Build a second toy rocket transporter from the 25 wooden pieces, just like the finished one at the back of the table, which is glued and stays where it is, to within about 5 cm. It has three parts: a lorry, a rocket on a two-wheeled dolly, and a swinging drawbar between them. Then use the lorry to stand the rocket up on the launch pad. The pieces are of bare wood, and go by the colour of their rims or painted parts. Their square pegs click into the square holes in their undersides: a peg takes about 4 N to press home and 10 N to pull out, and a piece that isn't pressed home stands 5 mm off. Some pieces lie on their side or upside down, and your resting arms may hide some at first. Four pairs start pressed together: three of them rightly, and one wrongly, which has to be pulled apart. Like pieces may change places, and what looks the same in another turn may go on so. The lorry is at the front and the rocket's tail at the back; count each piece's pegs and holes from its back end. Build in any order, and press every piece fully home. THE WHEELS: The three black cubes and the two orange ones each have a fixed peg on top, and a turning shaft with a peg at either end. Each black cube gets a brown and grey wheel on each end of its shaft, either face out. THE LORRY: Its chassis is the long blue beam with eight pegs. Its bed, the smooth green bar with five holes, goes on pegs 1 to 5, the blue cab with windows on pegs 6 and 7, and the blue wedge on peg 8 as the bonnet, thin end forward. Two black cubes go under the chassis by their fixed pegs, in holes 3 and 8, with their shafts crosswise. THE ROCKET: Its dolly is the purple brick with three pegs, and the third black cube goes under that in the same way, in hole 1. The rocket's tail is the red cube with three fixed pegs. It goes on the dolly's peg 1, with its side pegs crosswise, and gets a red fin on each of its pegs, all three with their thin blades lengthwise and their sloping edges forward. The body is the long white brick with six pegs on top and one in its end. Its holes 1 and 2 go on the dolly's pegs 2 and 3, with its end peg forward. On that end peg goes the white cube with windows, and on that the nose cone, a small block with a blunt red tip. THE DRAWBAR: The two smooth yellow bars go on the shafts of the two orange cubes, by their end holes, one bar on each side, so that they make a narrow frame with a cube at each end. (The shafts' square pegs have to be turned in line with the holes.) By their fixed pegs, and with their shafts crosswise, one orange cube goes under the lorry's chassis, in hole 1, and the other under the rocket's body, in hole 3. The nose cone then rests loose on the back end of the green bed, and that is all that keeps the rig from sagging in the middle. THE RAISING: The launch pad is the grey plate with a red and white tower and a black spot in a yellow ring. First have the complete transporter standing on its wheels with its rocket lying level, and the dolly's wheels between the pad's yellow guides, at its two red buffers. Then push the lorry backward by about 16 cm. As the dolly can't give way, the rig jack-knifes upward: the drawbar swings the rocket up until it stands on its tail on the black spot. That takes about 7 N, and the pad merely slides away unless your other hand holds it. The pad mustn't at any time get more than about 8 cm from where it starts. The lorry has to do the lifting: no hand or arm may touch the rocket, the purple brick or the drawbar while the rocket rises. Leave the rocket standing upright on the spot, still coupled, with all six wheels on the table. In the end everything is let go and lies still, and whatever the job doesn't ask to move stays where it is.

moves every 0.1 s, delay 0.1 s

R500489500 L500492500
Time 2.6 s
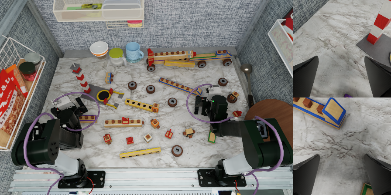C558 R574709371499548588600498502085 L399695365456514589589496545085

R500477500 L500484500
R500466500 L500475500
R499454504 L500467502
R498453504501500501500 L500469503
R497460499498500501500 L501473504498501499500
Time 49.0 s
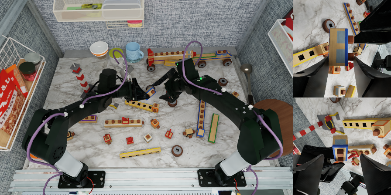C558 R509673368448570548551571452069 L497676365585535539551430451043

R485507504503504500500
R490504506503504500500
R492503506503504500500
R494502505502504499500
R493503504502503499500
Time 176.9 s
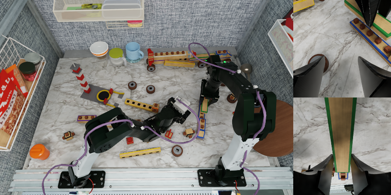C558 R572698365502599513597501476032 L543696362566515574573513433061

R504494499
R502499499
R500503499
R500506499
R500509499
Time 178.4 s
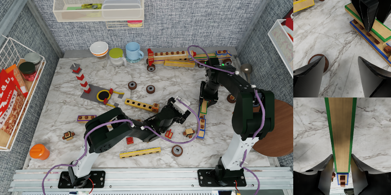C558 R571702365502599513597501477032 L543696362566515574573513433061

R500500496
R500501496
R500500496
R500500497
R500500497
R500500497
R500500497
R500500497
R500500497
R500500497
R500500497
R500500497
R500500497
R500500497
R500500497
R500500497
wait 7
R499501498
R498503496501500501490
R497504495502500501490
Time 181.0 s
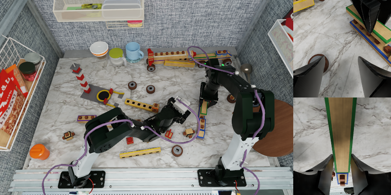C558 R571703364502599511597500477032 L543696362566515574573513433061

R496502499504499501490
R495499505506499501490
R496498507506499501490
R496499507506499501490
R496498507505499501490
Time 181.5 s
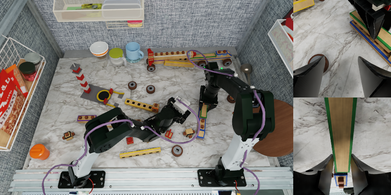C558 R571706361503600509597499476032 L543696362566515574573513433061

R496497507505499501490
R496497507505499501490
R496497507505499501490
R496497507505499501490
R496497507505499501490
R496497507505499501490
R497497507504499501490
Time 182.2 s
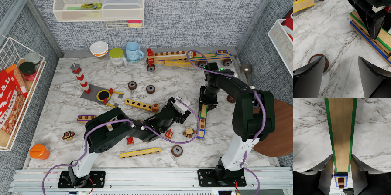C558 R571706361503599510597500477032 L543696362566515574573513433061

R498497507504500501490
R499497506503500501490
R499497506
R500497506
R500497506
R500497506
R500497506
R500497506
R500497506
R500497505
R500498505
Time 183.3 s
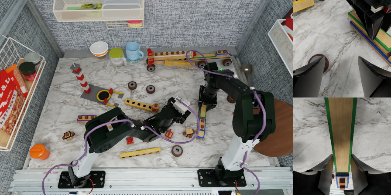C558 R570706362502599512597500477032 L543696362566515574573513433061

R500498504
R501498503
R501498503
R501498503
R501498503
R501498503
R501498502
R501498502
R501498502
R501498502
R501498501
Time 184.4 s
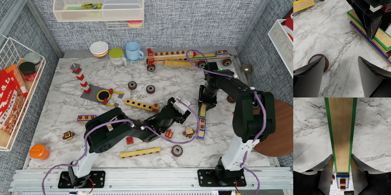C558 R570706362502599514597501477032 L543696362566515574573513433061

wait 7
R500498499
R500498499
R500498499
R500498499
R500498499
R500498499
R500498499
hold
hold
hold
hold
R501500500
R501500501
hold
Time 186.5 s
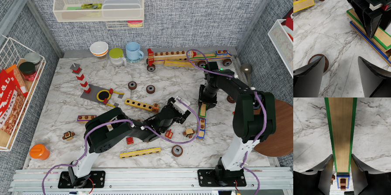C558 R570705363502599515597501477032 L543696362566515574573513433061

hold
R500502498
R500503498
R501503498
R500503499
R500502499
R501503499
R500503499
R500503499
R500503499
R501503499
R501503499
R500503499
R500503499
R501503499
R501503499
R500503499
R500503499
R501503499
R501503499
R500503499
R500503499
R501503499
R500503499
R500503499
R500503499
R500503499
R500503499
R500502499
R501502499
R501502499
R500503499
R500503499
R500502499
R500502499
R500502499
R501503499
R501503499
R501503502
R502504505
R502504504
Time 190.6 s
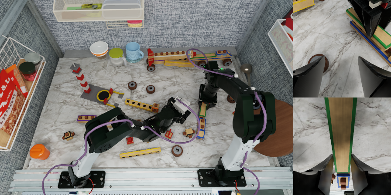C558 R570704363502599515597501477032 L543696362566515574573513433061

R502505503
R502506500
R502506499
R502506499
R502506499
R502506499
R502506499
R502506499
R502504500
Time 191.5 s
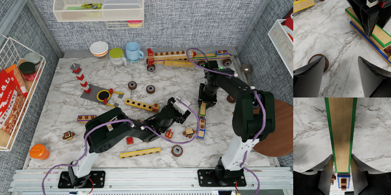C558 R570705364502599515597501477032 L543696362566515574573513433061

R501502500
R501500500
hold
R501504500499500500490
R501508499497500500490
R501510498497500500490
R500510498497500500490
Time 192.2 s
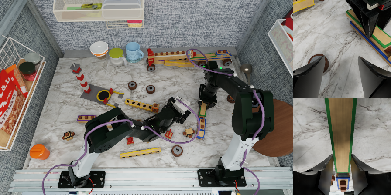C558 R571706364502599513597501477032 L543696362566515574573513433061

R500513496497500500490
R500516494495500500490
R501520492494500499490
R501523490493500499490
R501527488493500499490
R501531486491500500490
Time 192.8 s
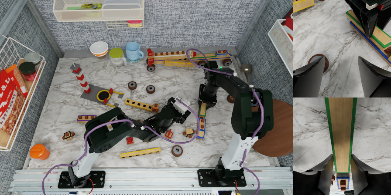C558 R571706364502599511597501477032 L543696362566515574573513433061

R501534484490500500490
R501538482489500500490
R502541480488500499490
R502545478487500499490
R502545478487500499490
R502545478487500499490
R501543478488500499490
R501542479488500499490
R501535483491500499490
R501529487493500500490
R500522490495500500490
R500517494497500500490
R500510498499500500490
R499503502501500500490
R499504502
R499504502
R500504502
R499504502
R499504502
R499504502
R499504502
R499504502
R499504501
R499504502
R499504502
R499504502
R499504501
R500508499500500500490
R500513496498500500490
R500517494497500500490
R501522491495500500490
R501526488494500500490
R501530486492500499490
R501535483491500499490
R502539481490500499490
R501543478488500499490
R502547475487500499490
R502547476487500499490
R502546476487500499490
R501543478488500499490
R501543478488500499490
R501537481490500499490
R501529485493500500490
R500522489495500500490
R500518493497500500490
R500510497499500500490
R499503501502500500490
R499503501
R499504501
R500504501
R500504501
R500504501
R499504501
R499504501
R499504501
R500504501
R500504501
R500504501
R500504501
R499504501
R499490500501500500490
R499477499500500500490
R500466499
R500456499
R507462500
R513473498
R512482494
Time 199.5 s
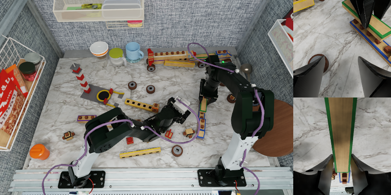C558 R571699367502599514597502477032 L543696362566515574573513433061

R510486492
R502493492
R498498493
R497502494
R497505494
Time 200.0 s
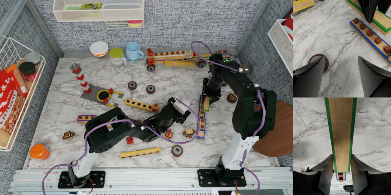C558 R574698367502599513597501476032 L543696362566515574573513433061

R496507493
R496508492
R495509493
R494509493
R494508493
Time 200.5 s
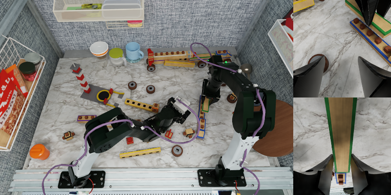C558 R573700367502599514597501476032 L543696362566515574573513433061

R495505493
R496502493
R496501493
R496501492
R496501492
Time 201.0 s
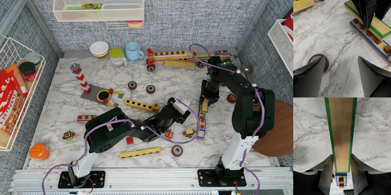C558 R573702368502599514597502477032 L543696362566515574573513433061

R496501492
R496500492
R496500492
R496500491
R496500491
R496500491
R496500491
R496500492
R497500492
R498499493
R500499493
R500499493
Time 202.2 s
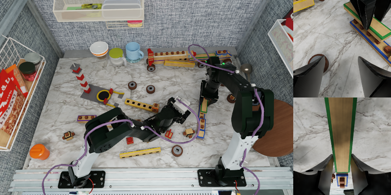C558 R572702367502599514597501477032 L543696362566515574573513433061

R500499493
R500499493
R500499493
R500499493
R500499495
R500499497
R499499498
R500499499
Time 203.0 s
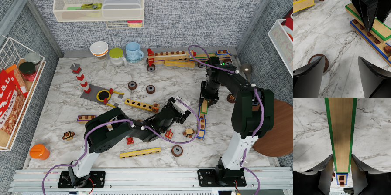C558 R572703365502599511597501477032 L543696362566515574573513433061

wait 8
R498498497
R496499495
R495499492
R494496493
R496493497504500500490
R498494503505500500490
R499497505506500500490
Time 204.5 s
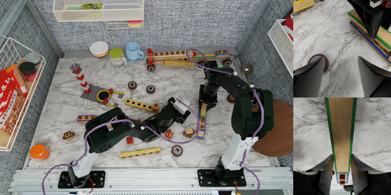C558 R570704361502600507597500477032 L543696362566515574573513433061

R500500507505500500490
R500501507505500500490
R499499509506500500490
R499499509505500500490
R500497507505500500490
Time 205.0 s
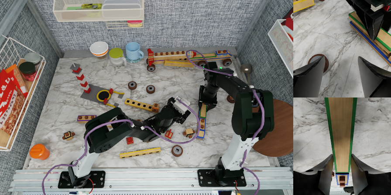C558 R570706361502600508597500477032 L543696362566515574573513433061

R500497507504500500490
R500497507504500500490
R500497506504500500490
R500497506504500500490
R500497506504500500490
R500497506504500500490
R500497506504500500490
R500496506503500500490
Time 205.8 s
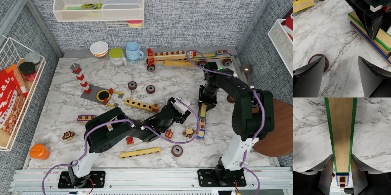C558 R570706361502600510597500477032 L543696362566515574573513433061

R500496505
R500496505
R500496505
R500496505
R500496505
R500496505
R500496505
R500496505
R500496504
R500497504
R500497504
R500498503
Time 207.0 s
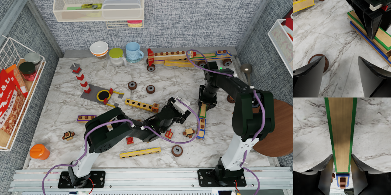C558 R570706362502599511597501477032 L543696362566515574573513433061

R500498502
R500498502
R500498502
R500498502
R500498502
R500498502
R500499502
R500499502
R500499502
R500499499
R499499496
R499499493
R499501493
R500504492
R500507492
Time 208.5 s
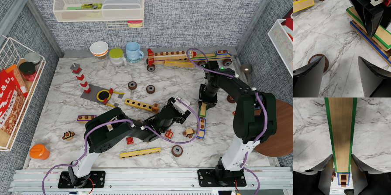C558 R570703362501599515597502478032 L543696362566515574573514433061

R500508492497501500490
R501508493
R501507493
R501506494
R501506494
R501506494
R501507494
R501507494
R501506494
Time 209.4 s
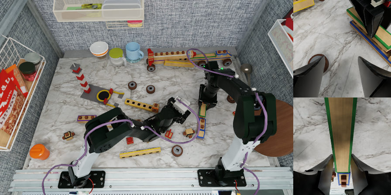C558 R570704362501599514597502477032 L543696362566515574573514433061

R501505495
R501505495
R501505495
R501505495
R500505495
R501505495
R501505496
R500504497
R500504497
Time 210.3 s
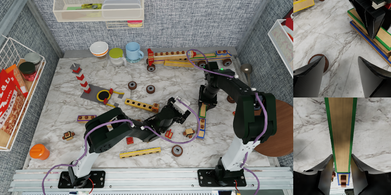C558 R570704361501599513597502477032 L543696362566515574573514433061

R500504497
R500504497
R500504497
R501504497
R501503497
R500502498
R500502499
R500502499
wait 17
R500502499
R500502498
R500502498
hold
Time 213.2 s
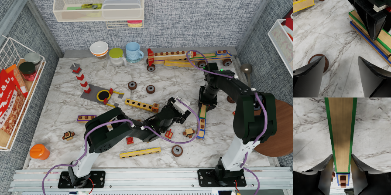C558 R570705360502599512597501477032 L543696362566515574573514433061

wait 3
R500504499499500500490
R500508498497500500490
R500509498497500499490
R500510497496500499490
R500510496497500499490
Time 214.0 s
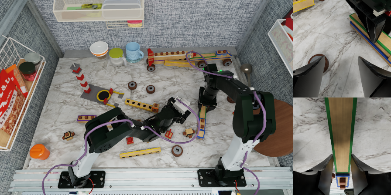C558 R570707360502599510597501477032 L543696362566515574573514433061

R501511494496500499490
R501514492495500499490
R501517490494500499490
R501521488493500499490
R501524487492500499490
R502528485491500499490
R502531483490500499490
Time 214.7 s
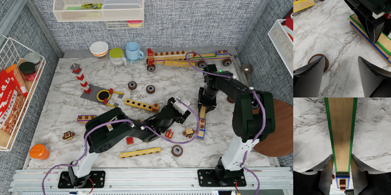C558 R570708360502599510597501477032 L543696362566515574573514433061

R502534481489500499490
R502537479488500498490
R502535479488500498490
R502535479488500499490
R502535479488500499490
R502535479488500498490
R502528483490500499490
R501521487493500499490
R501514491495500499490
R501508495498500499490
R500501499500500499490
R500495503502500500490
R500495503
R500495503
R500495503
R500495503
R500495503
R500495503
R500495503
R500495503
R500496503
R500496503
R500496503
R500496503
R500496503
R500500500500500500490
R500505498498500500490
R501510495496500499490
R501515493494500499490
R501519490492500499490
R501523488491500499490
R502528485489500499490
R502532483487500499490
R502537480485500499490
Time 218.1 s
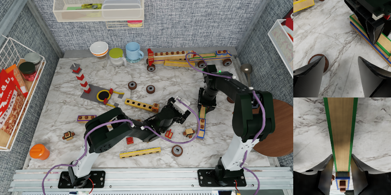C558 R570708360502600510597501477032 L543696362566515574573514433061

R502541478484500499490
R502541478484500499490
R502541478485500499490
R502540478486500500490
R502540478486500500490
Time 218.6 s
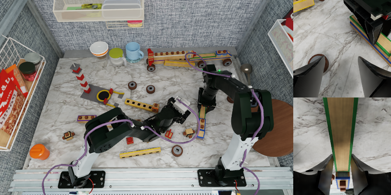C558 R570709360502600508597500477032 L543696362566515574573514433061

R502532482489500500490
R501525486491500500490
R501517490494500500490
R501510494496500500490
R500503498498500501490
R499496502501500501490
R499496502
R500496502
R500496502
R500496502
R500496502
R500496502
R500496502
R500497501
R500497501
R500498499
R500498499
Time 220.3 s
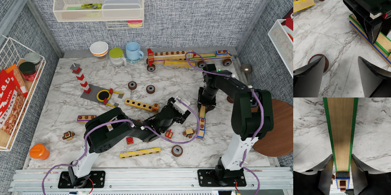C558 R570708360502600508597500477032 L543696362566515574573514433061

hold
R500498499
hold
R500498499
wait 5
R500499500498500501490
R500498500498500502490
hold
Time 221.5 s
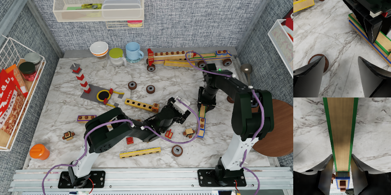C558 R569707361501600509597501477032 L543696362566515574573514433061

R501502499
R502504498
R502504498
R502505499
R502505499
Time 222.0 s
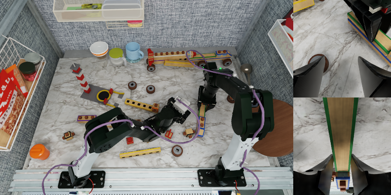C558 R569706361500600509597502477032 L543696362566515574573514433061

R502505499
R502505499
R502505499
R502505499
R502505498
R501505498
R500504498
R500505498
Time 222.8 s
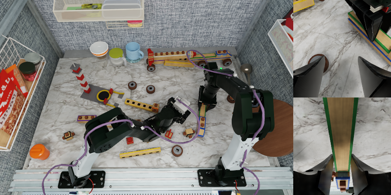C558 R570706361500600509597502477032 L543696362566515574573514433061

R500504498
R500505498498499500514
R500504498498499500509
R500504498498500500508
R500505499
R500505499
R500505499
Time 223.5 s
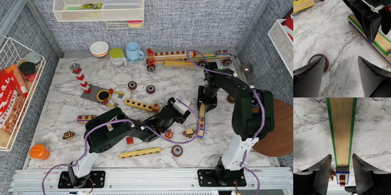C558 R569706360499600508597503477040 L543696362566515574573514433061

R500505499
R500506499
R500506499
R500506499
R500506500
R500506499
R500505500
R500505500
R500505500
R500505499
R500505499
R500505500
R500504500
R500504500
R500504500
R500503500
R500503500
R500502500
R500502500
R500502500
R500502500
R500502500
R500502500
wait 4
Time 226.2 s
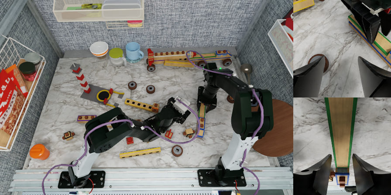C558 R569707360499600506597502477040 L543696362566515574573514433061

R500501500501500500460
R500501500501500500460
R500501500500500500469
R500501500500500500469
R500501500500500500469
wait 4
R501505499499500500490
R501510497497500500490
R502514496496500499490
R502519495494500499490
R503523493493500499490
R503527492492500499490
